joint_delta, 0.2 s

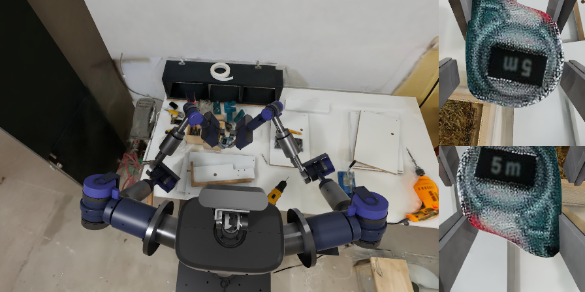R joints 147 -85 -110 -73 49 102 -42, 490 7 160, 1 50 -87, 100 -1 1, 47. L joints 41 98 -69 -84 -38 107 33, 490 47 163, -1 -49 -87, -100 0 1, 69. Camera -189 19 1314, 49 3 -87, 7 -100 0

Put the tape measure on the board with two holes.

R500500500500500500500487 L497500501503498503503501
